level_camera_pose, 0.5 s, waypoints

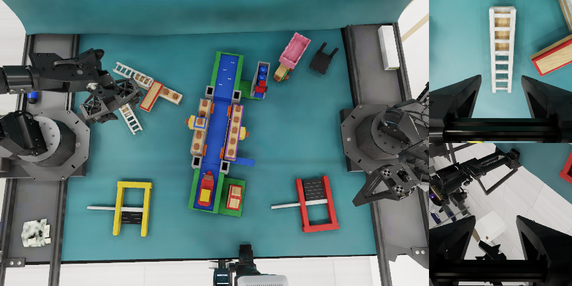R 291 539 3, -67 60 -44, 64 77 7, 49. L -258 726 245, 0 100 -1, 85 0 52, 48. Camera 800, 0 98 21, 100 0 0
R573635251433560456564577507049 L435681311500600499585500552048

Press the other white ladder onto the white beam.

L430681320500600498585501552050
